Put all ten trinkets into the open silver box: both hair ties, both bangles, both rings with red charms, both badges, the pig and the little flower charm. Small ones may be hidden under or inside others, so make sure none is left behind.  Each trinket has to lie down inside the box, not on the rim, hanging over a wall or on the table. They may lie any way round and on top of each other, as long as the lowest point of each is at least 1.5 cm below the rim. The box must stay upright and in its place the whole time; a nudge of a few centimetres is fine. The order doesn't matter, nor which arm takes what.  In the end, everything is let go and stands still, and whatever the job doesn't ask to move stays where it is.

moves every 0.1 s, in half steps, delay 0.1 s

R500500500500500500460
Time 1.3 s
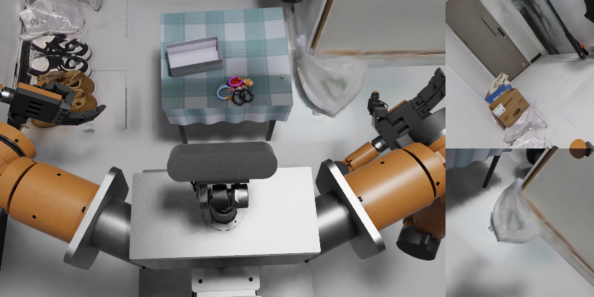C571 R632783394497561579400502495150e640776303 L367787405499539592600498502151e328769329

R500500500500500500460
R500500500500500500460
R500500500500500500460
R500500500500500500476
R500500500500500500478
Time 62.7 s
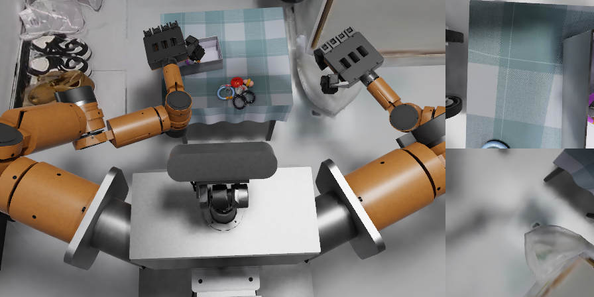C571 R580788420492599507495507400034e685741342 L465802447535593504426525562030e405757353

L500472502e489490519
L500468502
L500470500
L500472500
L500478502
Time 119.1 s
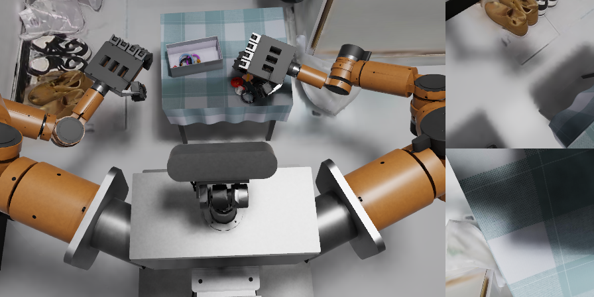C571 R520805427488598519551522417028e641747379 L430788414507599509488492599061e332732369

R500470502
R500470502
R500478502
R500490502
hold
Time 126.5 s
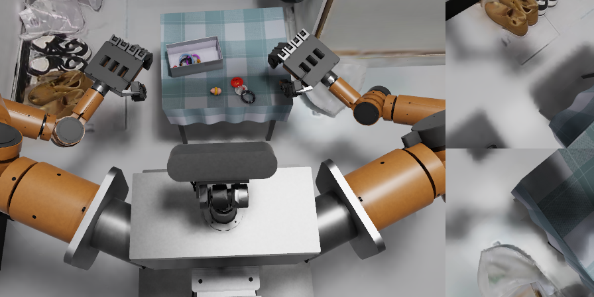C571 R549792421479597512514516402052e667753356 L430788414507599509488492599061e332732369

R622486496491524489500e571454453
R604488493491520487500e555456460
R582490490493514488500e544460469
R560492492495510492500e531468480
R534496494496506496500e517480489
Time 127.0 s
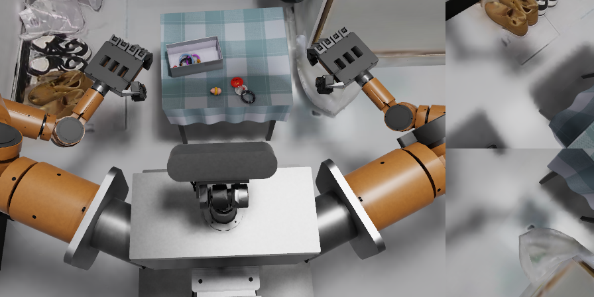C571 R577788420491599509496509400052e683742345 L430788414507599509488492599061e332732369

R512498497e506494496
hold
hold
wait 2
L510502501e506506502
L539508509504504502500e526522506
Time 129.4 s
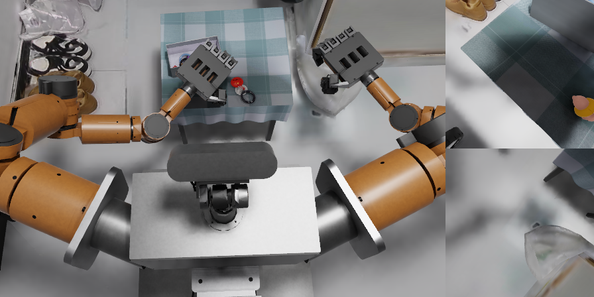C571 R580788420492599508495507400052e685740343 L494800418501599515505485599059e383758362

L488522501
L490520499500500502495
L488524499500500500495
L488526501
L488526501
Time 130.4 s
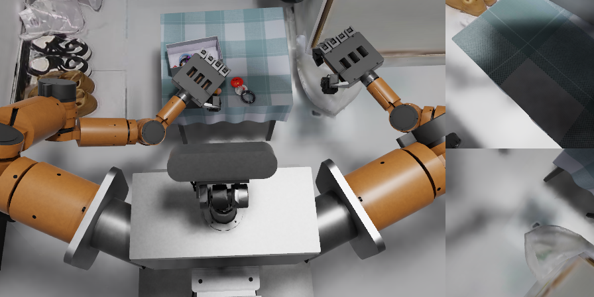C571 R580788420492599508495507400052e685740343 L490811418501599515505485599051e381760360

L500512500
L500508502500500502495
L500504504500500500495
L500504504500500500495
L498504504500500500495
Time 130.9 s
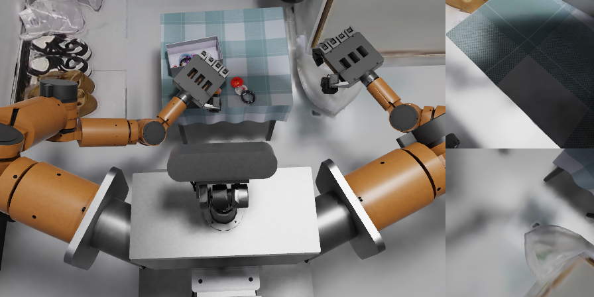C571 R580788420492599508495507400052e685740343 L490813419501599515505485599043e382760360

L500500502500500500495
L500500502500500500495
L500500500500500500495
hold
hold
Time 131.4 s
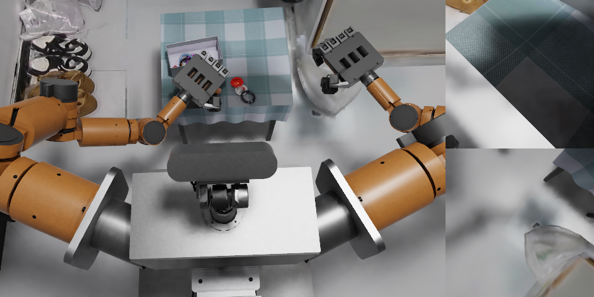C571 R580788420492599508495507400052e685740343 L490814419500599515505485599031e382760360

hold
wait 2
L500500500500500500495
L500500500500500500495
hold
hold
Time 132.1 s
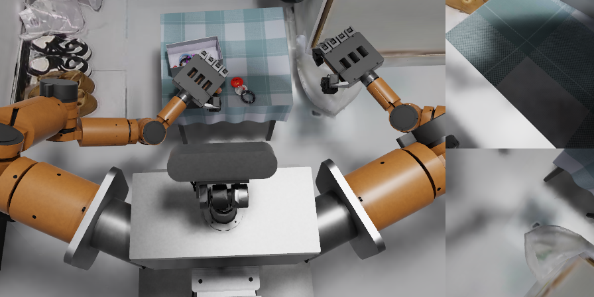C571 R580788420492599508495507400052e685740343 L490814419501599515505485599026e382760360

hold
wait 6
L500488500
L500476500
L500472500
L500482500
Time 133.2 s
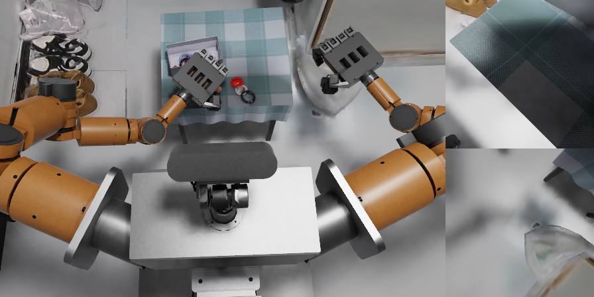C571 R580788420492599508495507400052e685740343 L489811419500599515505485599026e381759361

L502482502
L500476502
L500472500
L500472500
L500472500
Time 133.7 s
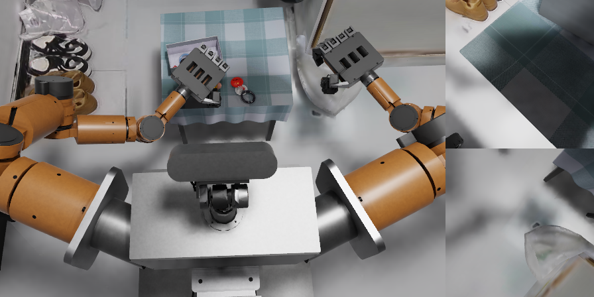C571 R580788420492599508495507400052e685740343 L490804419500599515505485599026e380759362

L500472500
L502480500
L502480500
L500474502
L500472502
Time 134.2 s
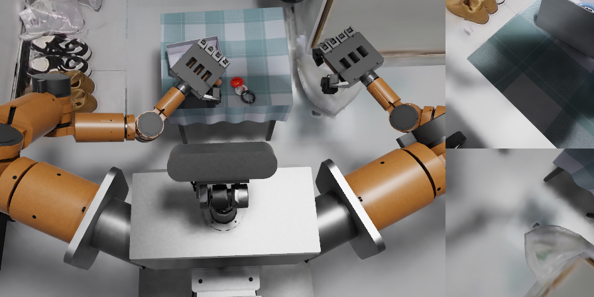C571 R580788420492599508495507400052e685740343 L490798419500599515505485599026e379758363

L500482500
L500494500
hold
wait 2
L500500502e498498502
L503500508502504504500e500498502
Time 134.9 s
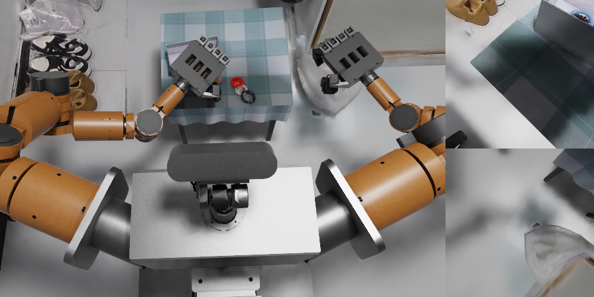C571 R580788420492599508495507400052e685740343 L490795419501599515505485599026e379757364

L503498514505506508500e500498502
L504498522505506510500e502496504
L506498528507510514500e502494506
L506496536511512515500e502494506
L503494540511514517500e505492508
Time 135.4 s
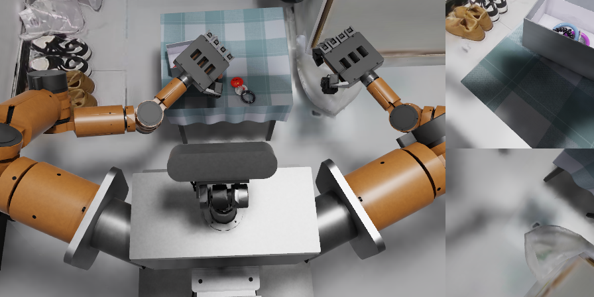C571 R580788420492599508495507400052e685740343 L491795424492597521514480597026e379756365

L501494544511516521500e505492508
L499494548514516523500e507490510
L497494550514518523500e507488510
L493492551514520523500e505488512
L489492551514520525500e505488512
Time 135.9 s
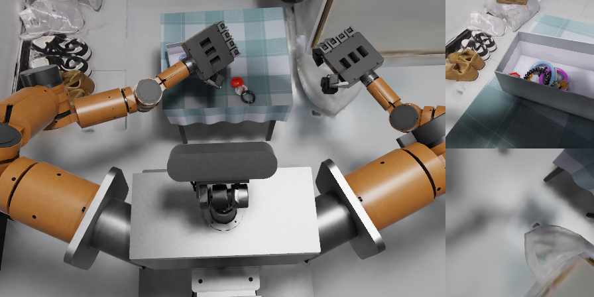C571 R580788420492599508495507400052e685740343 L491793436477590536535474590026e381753368

L485494551514520525500e507488512
L485494547512522523500e507486512
L479494546512522525500e505484514
L481492539511524521500e505484514
L477492538511524521500e505486512
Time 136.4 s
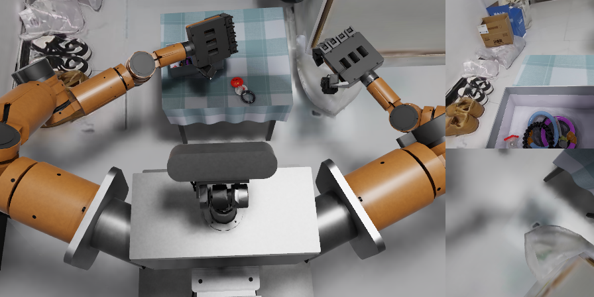C571 R580788420492599508495507400052e685740343 L487792449466577553560474576026e382750371

L478492530507524518500e507484512
L478490528507524518500e505484512
L479492519505524514500e505484512
L479490515507522512500e503486510
L481490509505520510500e503488510
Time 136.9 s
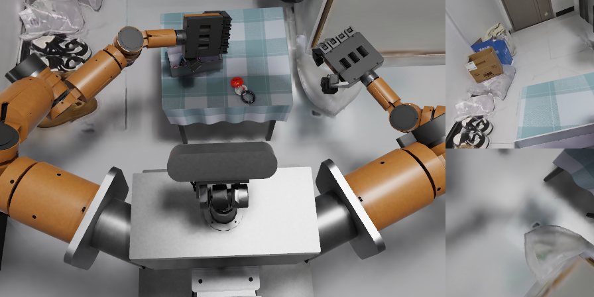C571 R580788420492599508495507400052e685740343 L481790455469567567580481557026e383746374

L482490505503520508500e503488510
L486492503502518506500e503488508
L488492503502514504500e502490506
L490492501502512502500e502492506
L492494499500508502500e500494504
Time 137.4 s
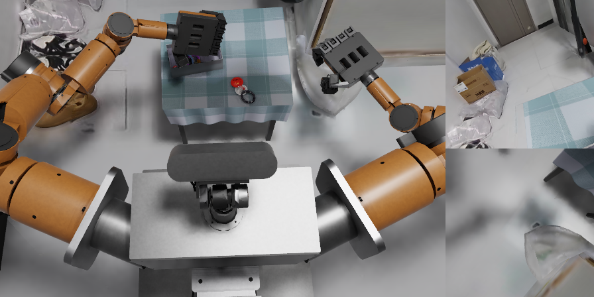C571 R580788420492599508495507400052e685740343 L477788456477563574590484541026e384743376

L496498498500504502500e502496502
Le502498502
hold
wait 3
L500512500
L500524500
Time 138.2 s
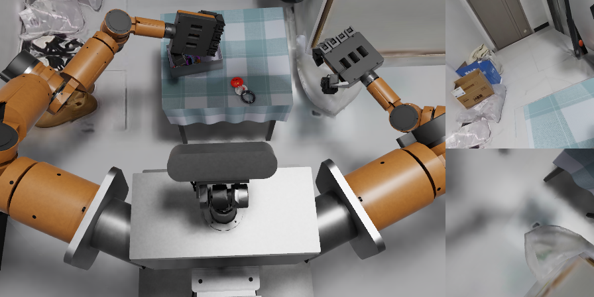C571 R580788420492599508495507400052e685740343 L477788456479563575591485539026e384743376

L500520500
L500520500
L500524500
L502528498
L502528498
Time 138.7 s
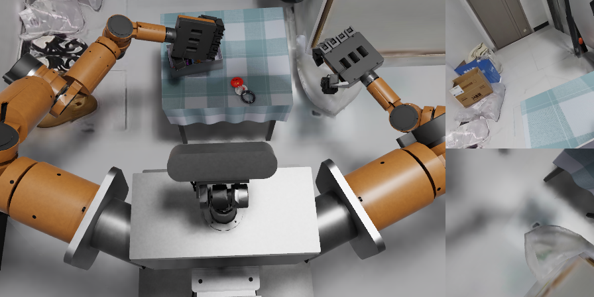C571 R580788420492599508495507400052e685740343 L476794456479562575591485538026e386745375

L500522498
L500522500
L500526500
L502518498
L502514498
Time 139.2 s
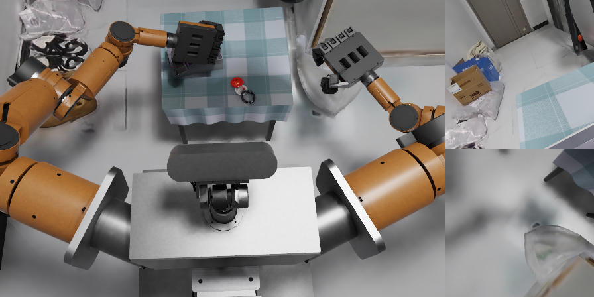C571 R580788420492599508495507400052e685740343 L476800456478562575591485539026e388746374

L500514500
L500508500498500500519
L500502498498500500519
L500498500500500500506
L500500500
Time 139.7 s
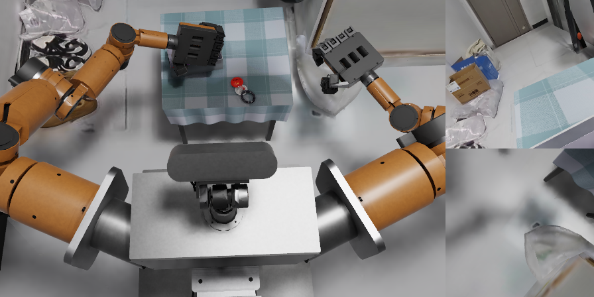C571 R580788420492599508495507400052e685740343 L477802456479563575591485539045e390746373

hold
hold
hold
hold
L500488500
L500476500
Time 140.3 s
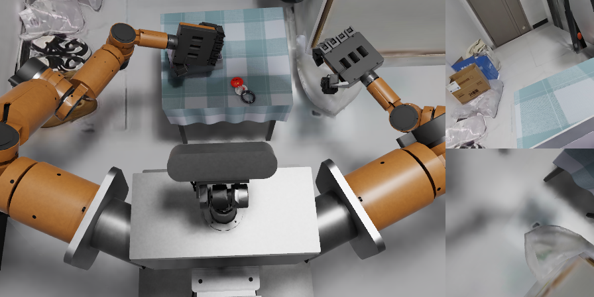C571 R580788420492599508495507400052e685740343 L477802456479563574591485539045e389746373

L500474502
L500474500
L500472500
L500472502
L500472502
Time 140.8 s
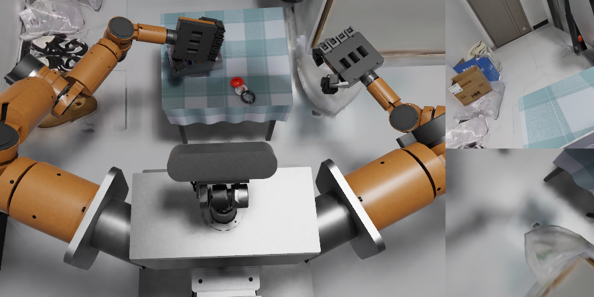C571 R580788420492599508495507400052e685740343 L477795456478563574591485539045e386745375

L500472500
L500474500
L498474502502500500521
L498474502502500500521
L500474500500500500507
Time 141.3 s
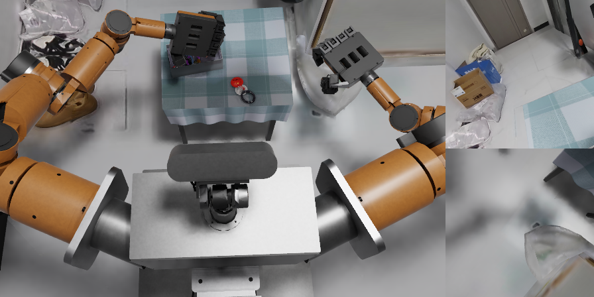C571 R580788420492599508495507400052e685740343 L477788456479563575591485539062e384743376

L500486500
hold
hold
hold
L513504491498500496500e506506496
L546516467491496489500e517518485
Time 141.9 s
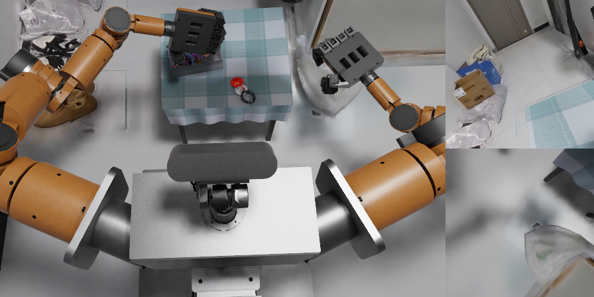C571 R580788420492599508495507400052e685740343 L477785456479563575591485539066e384743376

L584532434481488481500e532534470
L612542404470484474500e545544457
L626542383464482470500e550548446
L623540369458482471500e554546438
L613532366456482473500e550542436
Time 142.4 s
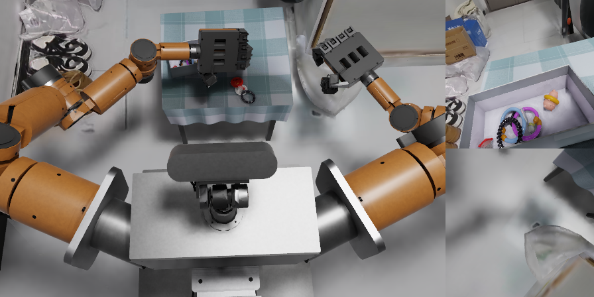C571 R580788420492599508495507400052e685740343 L503794434486583553580478556066e393752366

L594524377458482479500e542534441
L569516401467486484500e533524452
L540508439479492491500e518514471
L514504477492498497500e507504489
L504500498
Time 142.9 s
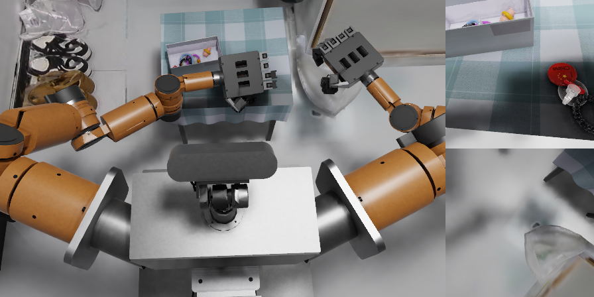C571 R580788420492599508495507400052e685740343 L521799410494597526569485571066e402759354

hold
hold
hold
L494510504
L487518509
L487520509
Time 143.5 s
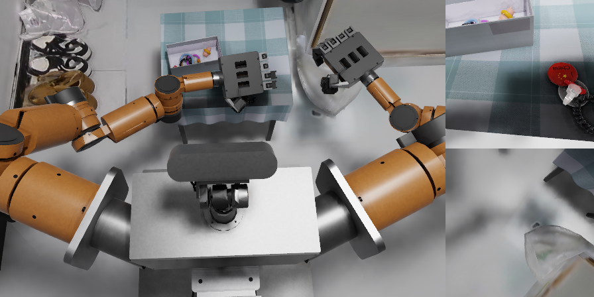C571 R580788420492599508495507400052e685740343 L521800410495596526569485571066e403759354

L489522509
L489522509
L489524509
L489524509
L490520507
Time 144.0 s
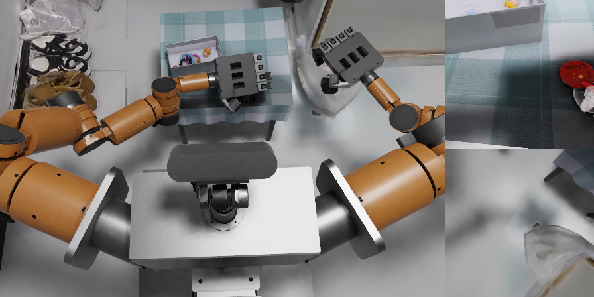C571 R580788420492599508495507400052e685740343 L517806413495596526569485571066e403760352

L494522504
L498526502
L500520498
L500514498
L500514500e502494504
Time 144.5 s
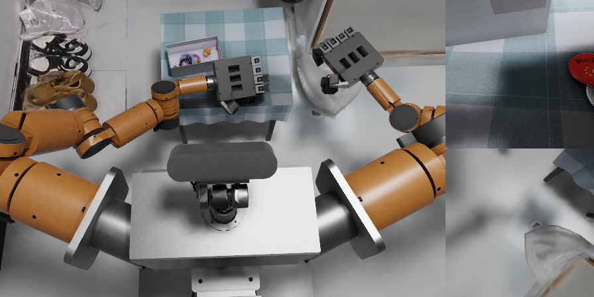C571 R580788420492599508495507400052e685740343 L516812413495597526569485571066e405761350

L502508502498498502495e503492508
L504502504498500502495
L504504504500500500495
L502506504500500500495
L502504500500500500495
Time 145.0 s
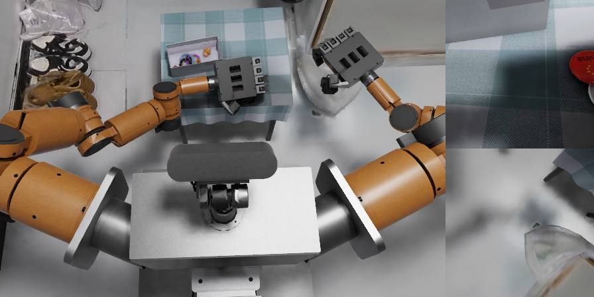C571 R580788420492599508495507400052e685740343 L517814414494597525569486571056e407759351

L500502500500500500495
L500502500500500500495
L500500500500500500495
hold
hold
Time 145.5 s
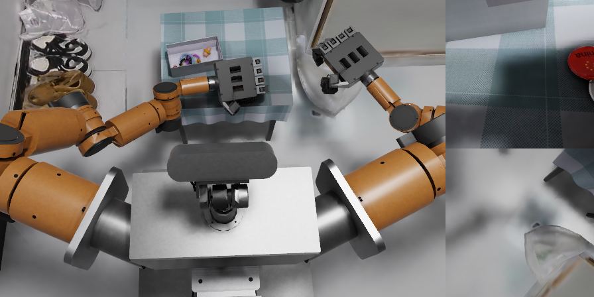C571 R580788420492599508495507400052e685740343 L517814414494597525569486571045e407759351

hold
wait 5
L500488500
L500476500
L500482502
L500482502
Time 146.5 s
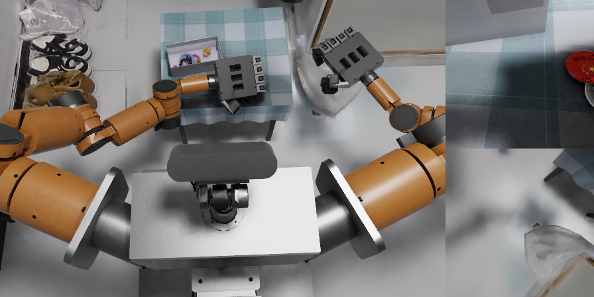C571 R580788420492599508495507400052e685740343 L517811414494597525569486571044e405759352

L500474500
L500472502
L500472502
L500476502
L500478502
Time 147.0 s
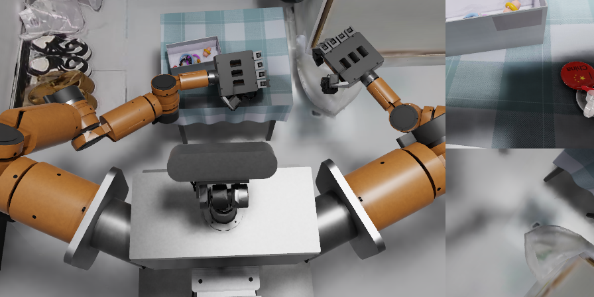C571 R580788420492599508495507400052e685740343 L517805414494597524569486571044e402758355

L500474500
L500480500e483490519
L498492502
hold
hold
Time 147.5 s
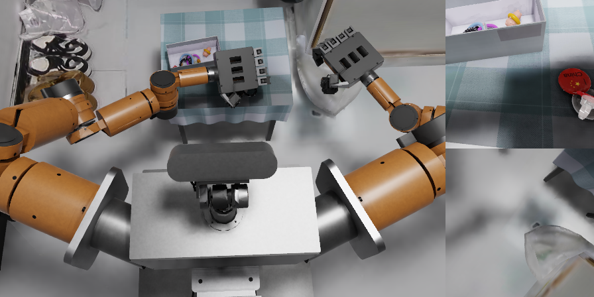C571 R580788420492599508495507400052e685740343 L517801414494597525569486571044e399757359

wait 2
L491496513504500500500e492502503
L459484545512504503500e473498516
L418474584523508508500e448494534
L381466612531510514500e429486545
L354464620533510520500e417480548
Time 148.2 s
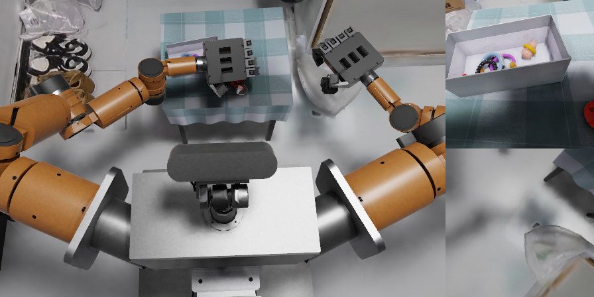C571 R580788420492599508495507400052e685740343 L505796426491592537573480566044e391756363

L338464617534510526500e413474544
L339468603528508530500e420470538
L365472579522504527500e436472528
L415482548513500517500e459482515
L465494518505500508500e484494505
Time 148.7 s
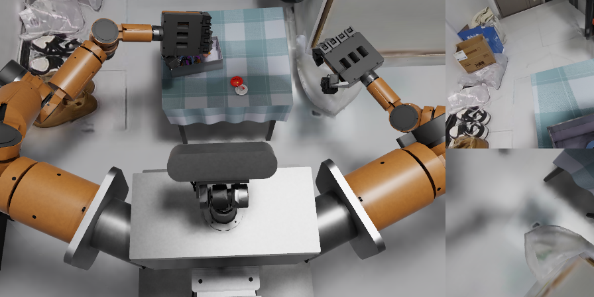C571 R580788420492599508495507400052e685740343 L467788452476576560582483555044e373749373

L494498504
hold
hold
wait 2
L500512500
L500524500
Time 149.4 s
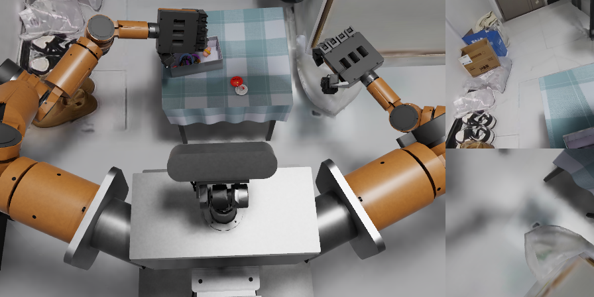C571 R580788420492599508495507400052e685740343 L465788453474575561582484555044e371749373

L500530498
L500518498
L500518498
L500524500
L500528500
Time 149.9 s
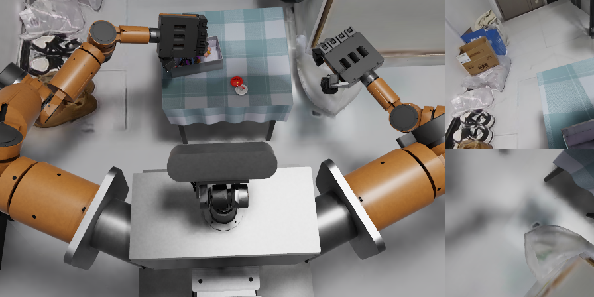C571 R580788420492599508495507400052e685740343 L465794453474575561582484554044e373751372

L500524500
L500516498
L500514498
L500516500
L500510500
